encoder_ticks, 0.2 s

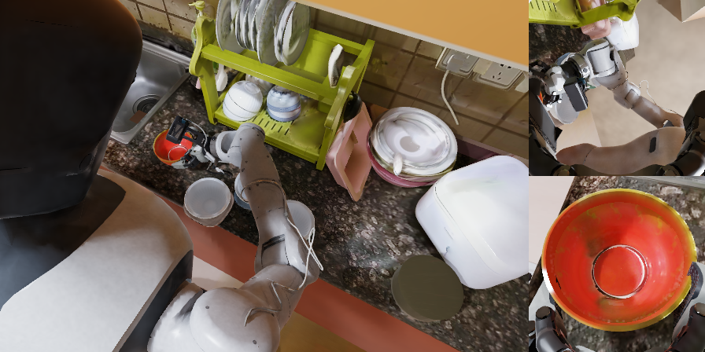R joints -40 -85 36 -73 -53 -54 35, 366 192 71, -17 87 -47, 97 23 7, 107. L joints 89 -35 -120 -112 -43 16 -68, 385 272 343, 46 -86 -21, -18 -32 93, 120. Camera 10 -297 850, 44 25 -86, 50 -87 0
1588,1080,2453,1220,1442,1429,2444,107,3062,1649,682,771,1555,2233,1274,120

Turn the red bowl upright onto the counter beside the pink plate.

1598,1056,2445,1266,1458,1421,2451,67,3064,1647,681,771,1554,2232,1273,121
